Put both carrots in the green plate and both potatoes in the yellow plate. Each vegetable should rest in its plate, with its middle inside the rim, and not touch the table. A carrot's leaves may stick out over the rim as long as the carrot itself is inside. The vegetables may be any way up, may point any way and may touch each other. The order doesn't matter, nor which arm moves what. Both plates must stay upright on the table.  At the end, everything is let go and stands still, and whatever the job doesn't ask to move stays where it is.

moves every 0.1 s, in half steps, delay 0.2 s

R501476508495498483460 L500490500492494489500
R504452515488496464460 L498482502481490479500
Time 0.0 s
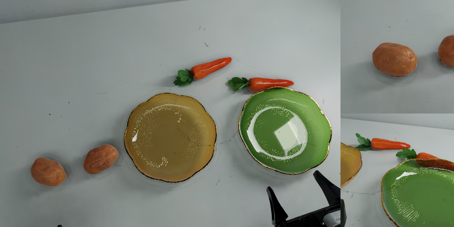C569 R567653272473525593595491530101 L429659247489537592599509508101

R503438541479490440470 L496470510469482465500
R504438565474484425489 L497466518461474451500
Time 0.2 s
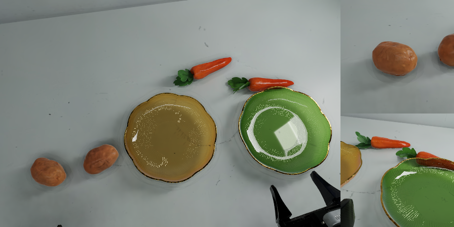C569 R567652272473528592594489531077 L429659247489540591599507509101

R500458597469476418500 L497468530458466447500
R499476619465470417500 L496476538456462444500
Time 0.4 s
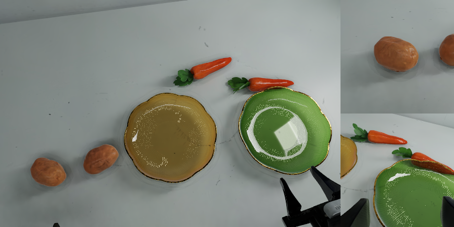C569 R567646276476538590591476534058 L428656248488549586599499514101

R499492642462464423500 L494484548454458448500
R499502656461462431500 L493490556453458452500
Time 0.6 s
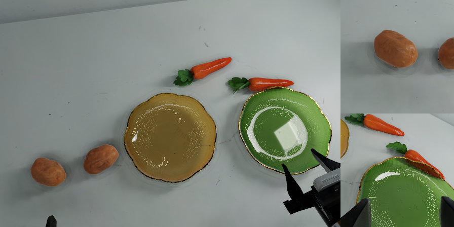C569 R566642284481551584580458543057 L428653251488561578596486525101

R504510663460458437500 L490496563452456456500
R508516663459456443500 L489502567454454458500
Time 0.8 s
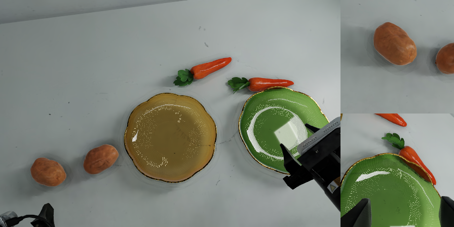C569 R566641296485564576565448556057 L427652255490573568589476538101

R515534658458454449500 L488512571454450460500
R520544653457450452500 L488520573452448462500
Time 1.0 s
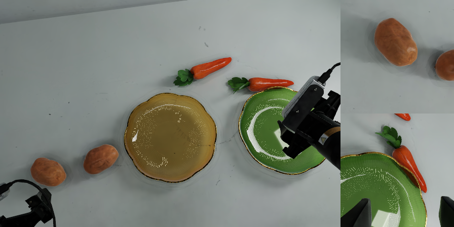C569 R566642311490575566548446569057 L426651260491582556581473552101

R524574638456450460500 L488534573451448466500
R529598622455450466500 L488546571451446468500
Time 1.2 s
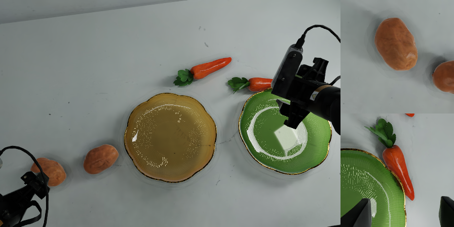C569 R567644325493583555530449581057 L425652267493590544570473566101

R526602587461458475500 L491546555459454475500
R523592558470466483500 L494542539467464480500
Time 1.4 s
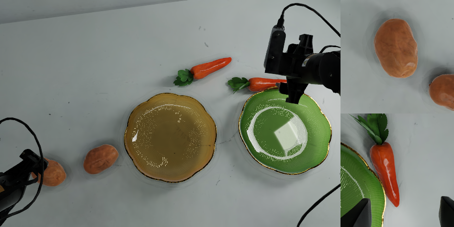C569 R568650338496590544512457589057 L424656274497596529558478579101

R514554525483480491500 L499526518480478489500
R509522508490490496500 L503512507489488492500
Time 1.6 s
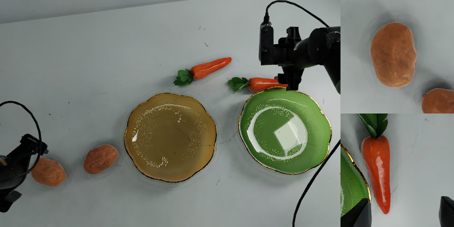C569 R571660346498594534499466594057 L422660279500598518546485587101

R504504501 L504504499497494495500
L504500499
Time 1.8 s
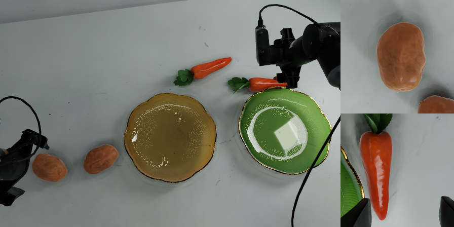C569 R572665348498596529493471595057 L422662280501599513541488591101

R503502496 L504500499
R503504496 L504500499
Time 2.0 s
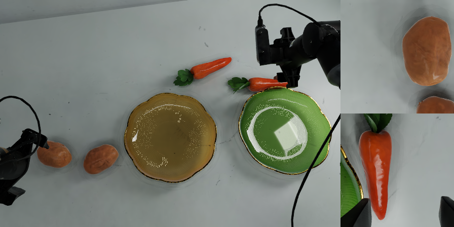C569 R572664348498596529492471595057 L422662281501599512540488591101

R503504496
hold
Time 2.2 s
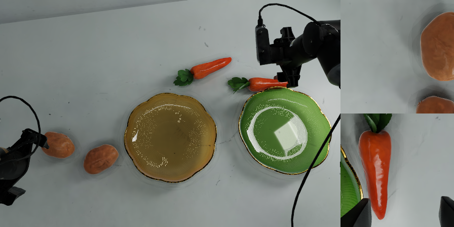C569 R572664348498596529492471595057 L422662281502599512539488591101

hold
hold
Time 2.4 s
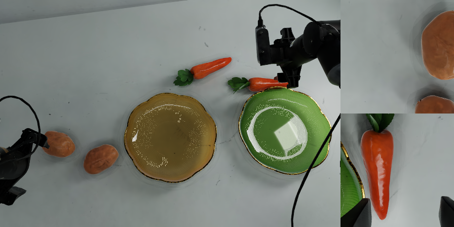C569 R572665348498596528492472596057 L422662281502599512539488591101

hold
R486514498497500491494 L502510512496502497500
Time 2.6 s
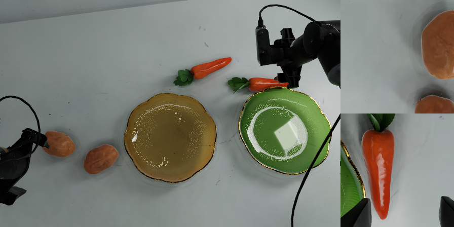C569 R572665348498596528492472596057 L422662281502599512539488591101

R473526494495498483494 L504518525495502495500
R459546493490496476500 L509534546491504490500
R446558493484492471500 L510544560490504488500
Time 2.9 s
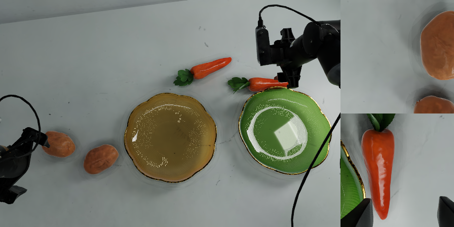C569 R572666348499596527492473596053 L422663282503599511538488592101

R458558495484492475500 L514554565491506490500
R472554496485494481500 L514558563493506493500
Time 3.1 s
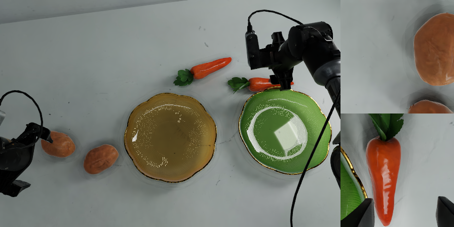C569 R568670347505597524488477597052 L423666286506599509537490592101

R488544498488498488500 L514558553495506495500
R498540502491500492500 L515554547499506496500
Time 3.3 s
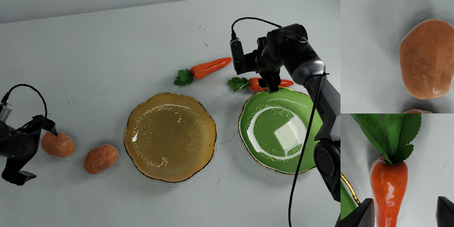C569 R563675347511598519483482597052 L423671291509599505537492593101

R500532502493500495500 L513548533
R500528502495500495500 L512542528
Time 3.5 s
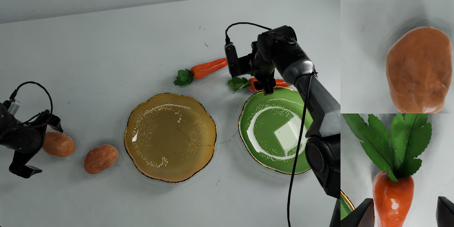C569 R563679347513598516482487598052 L424676295511599502537494593101

R502522502495500495500 L509530520504504501500
R501520504 L508522515504504503500
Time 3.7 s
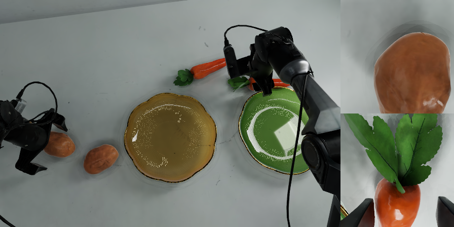C569 R563682347514598514482489598052 L425681297512599501537494593101

R501514504 L506512511504504503500
R502508502 L505506509
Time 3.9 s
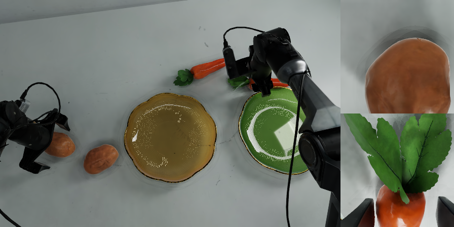C569 R563684347514598512483491598052 L425683298512599501537494593101

R502504502 L503502507
L503500505
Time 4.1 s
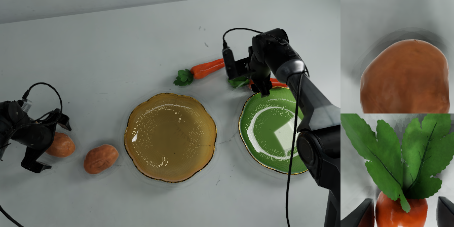C569 R563686347514598511483491598052 L425684298512599501538494592101

L503500505
hold
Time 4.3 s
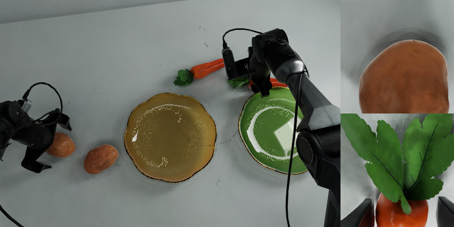C569 R563686347514598511483492598052 L425684299512599502538494592101

hold
hold
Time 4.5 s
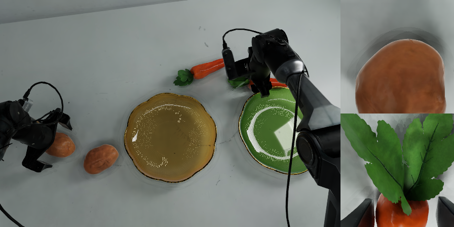C569 R563686347515598511483492598052 L426684299512599502538493592101

hold
hold
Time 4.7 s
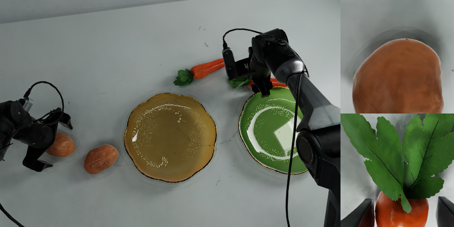C569 R563686348515598511482492598052 L426684299511599503538493592101

hold
hold
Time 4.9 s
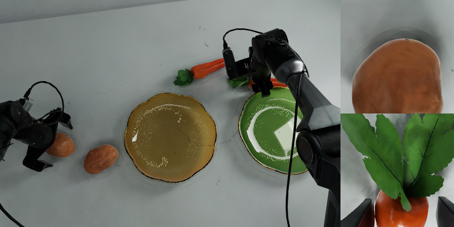C569 R564686348516598511482492598052 L426684299511599503539493592101

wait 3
R500500500498500500460 L500498500500500500460
R500500500498500500460 L498498500500500500460
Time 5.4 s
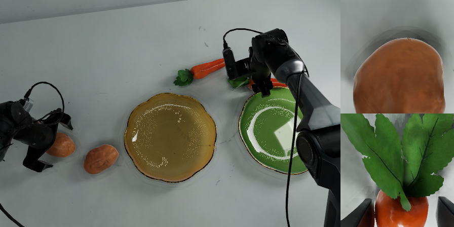C569 R564686348516598511483492598052 L426685299511599503539493592101

R500500500498500500460 L498500500500500500460
R500498500500500500461 L500500500500500500460
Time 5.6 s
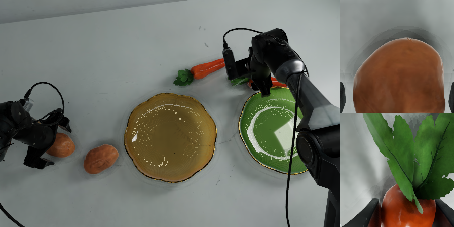C569 R564686348516598511483491598040 L426685299511599503539493592077

R500498500500500500461 L500500500500500500460
L500498500500500500460
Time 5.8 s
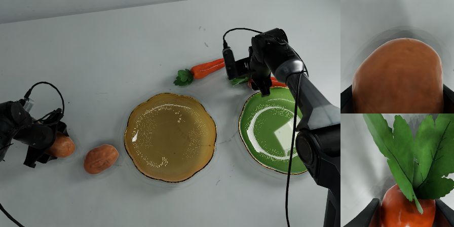C569 R564686348516598511483492598039 L426685299511599503539493592056

L500498500500500500460
L498500500500500500460
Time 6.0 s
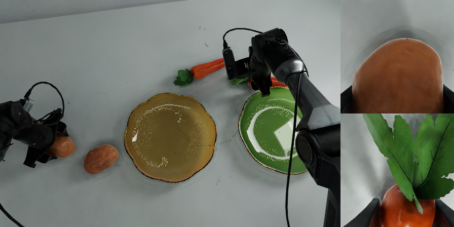C569 R564686348516598511483492598039 L426685299511599503539493592055

R500478500504500501490 L502476498502500500490
R500456502508498503490 L506454499504500499490
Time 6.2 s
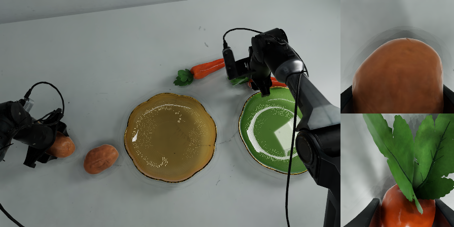C569 R564686348516598511483492598039 L426685299511599503539493592055

R500434498512498504490 L529424499508500499490
R501416494516500503490 L549404496510500500490
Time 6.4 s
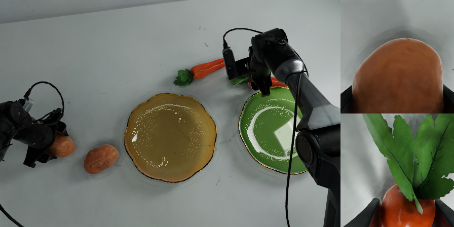C569 R564685348516598511483491598039 L426683299511599503539492592055

R502426488514500502490 L561414498508500499490
R503442484512500502490 L561432498506498499490
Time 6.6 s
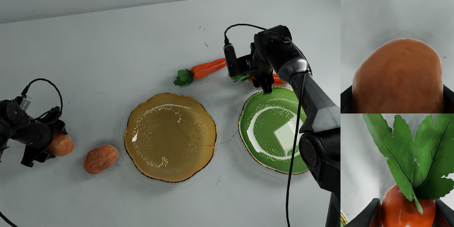C569 R564680348515598515483488598039 L428678299511599506540490591055

R504468488506500501490 L539462498
R503484494 L518480499
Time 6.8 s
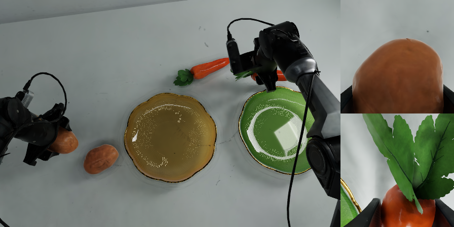C569 R564674347514597518483484597039 L434671299511599508541488590055

R502490500 L504488501
R500492500 L500490502
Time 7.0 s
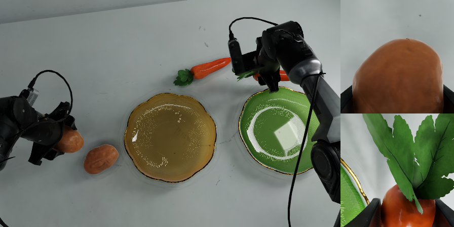C569 R564672346514597519483484597039 L437668299512599509541487590055

R500492500 L500490502
R500494500 L500492502
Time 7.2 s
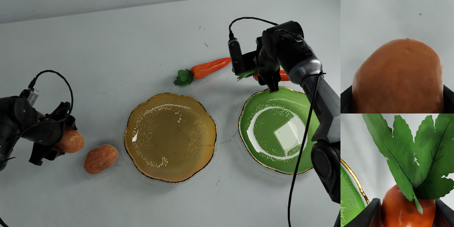C569 R564672346514597519483484597039 L437668299512599509540487591055

R500494502 L500494502
L500498500
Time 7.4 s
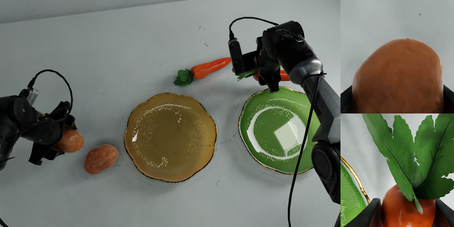C569 R564671346514597519483484597039 L437668299512599509540487591055

hold
hold
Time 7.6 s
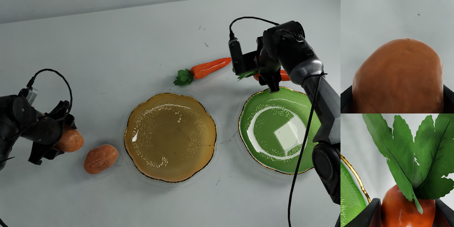C569 R564671346514597519483483597039 L437667299512599509539487591055

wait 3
R504490490 L527490496
R506480479 L556480493
R514480452498502500490 L599480488498500498490
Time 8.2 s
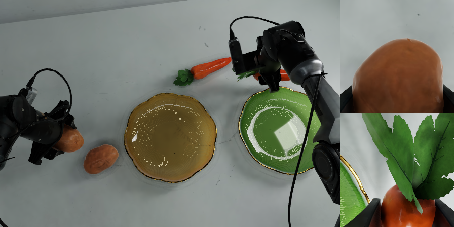C569 R564671346514597520483483597039 L437667299511599509539487591055

R522484429496506497490 L630484489
R526500413493512495490 L646494487501498496490
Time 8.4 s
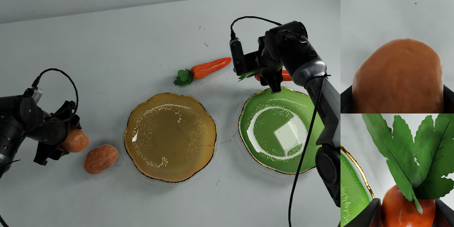C569 R564669344514597520483483597039 L443665298511599509540487591055

R529514407491518492490 L648502488
R526532415491520492490 L648514490503498496490
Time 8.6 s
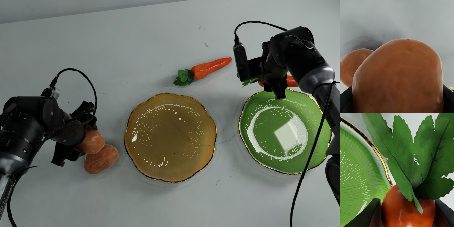C569 R566667337515597519484484597039 L454664297512599509540487591055

R525546423491520492490 L645526493503498496490
R515554444491516494490 L638550500
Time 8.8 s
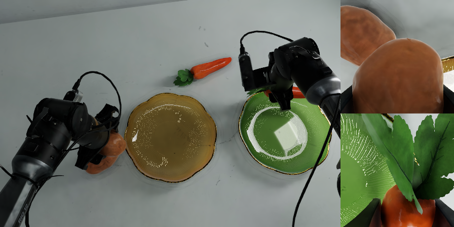C569 R569668330518597515489487599039 L467664295513599509540487591055

R511560459493514495490 L629566505503496496490
R506554477496508497490 L600576510
